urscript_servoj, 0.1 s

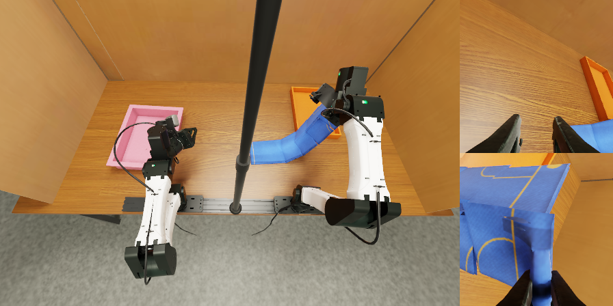R joints -4 65 79 -63 25 -56, 272 -344 337, 57 -47 -68, 43 -54 73, 12. L joints 6 30 25 -20 29 -27, 248 193 216, 83 -41 -37, -13 -79 59, 25. Camera -177 48 854, 46 -1 -89, 1 -100 2
servoj([-0.0725, 1.1342, 1.3822, -1.1029, 0.4433, -0.9848]) # right
rq_move(224) # right
servoj([0.0999, 0.5284, 0.4280, -0.3407, 0.5139, -0.4638]) # left
rq_move(187) # left

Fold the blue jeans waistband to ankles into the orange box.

servoj([-0.1799, 1.0657, 1.4046, -0.9851, 0.3152, -1.2727]) # right
rq_move(255) # right
rq_move(185) # left
